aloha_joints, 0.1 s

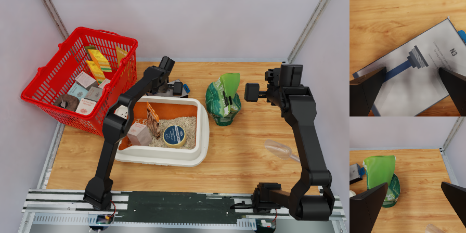R joints 0 71 74 -44 0 1, 354 -309 271, 75 -1 -67, -2 -100 0, 86. L joints -26 137 118 -48 -7 -17, 513 85 44, 40 -5 -91, -12 -99 0, 85. Camera -158 2 945, 50 3 -86, 2 -100 -2
[-0.446, 2.399, 2.065, -0.837, -0.126, -0.298, 0.98, -0.003, 1.240, 1.283, -0.775, 0.006, 0.015, 1.00]

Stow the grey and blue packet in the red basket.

[-0.424, 2.435, 2.115, -0.825, -0.107, -0.222, 1.00, -0.003, 1.240, 1.283, -0.775, 0.006, 0.015, 1.00]
